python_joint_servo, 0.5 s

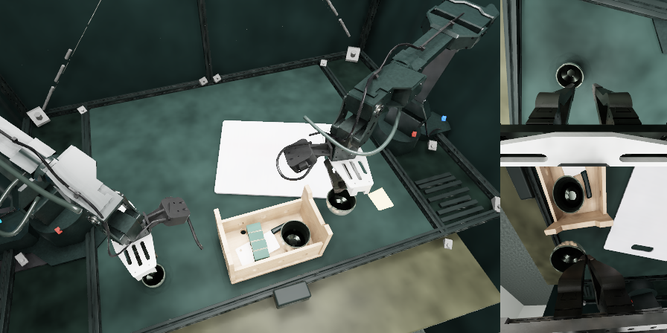R joints 24 5 0 7 84 33, -192 -127 172, -9 2 -100, 99 -14 -10, 3. L joints -44 -15 43 0 61 -58, -175 285 78, 0 -1 -100, 97 22 0, 26. Camera -461 150 705, 56 -19 -81, -31 -95 1
right.servo_j([0.416, 0.085, 0.005, 0.117, 1.462, 0.581])
right.gripper.move(0.003)
left.servo_j([-0.760, -0.258, 0.747, -0.006, 1.073, -1.006])
left.gripper.move(0.026)

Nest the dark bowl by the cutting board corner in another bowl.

right.servo_j([0.336, 0.280, -0.245, 0.151, 1.516, 0.460])
right.gripper.move(0.000)
